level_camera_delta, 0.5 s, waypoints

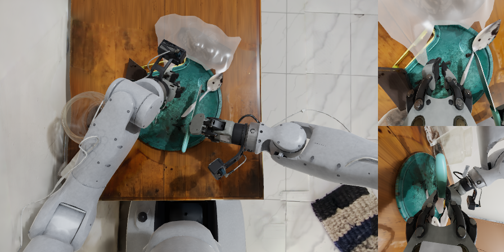R 14 657 33, -94 30 18, -23 -90 37, 18. L -38 718 167, 32 87 38, 87 -10 -49, 0. Camera 753, 0 100 5, 100 0 0

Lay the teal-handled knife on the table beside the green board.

R534483494500490460482 L500500500500500500500
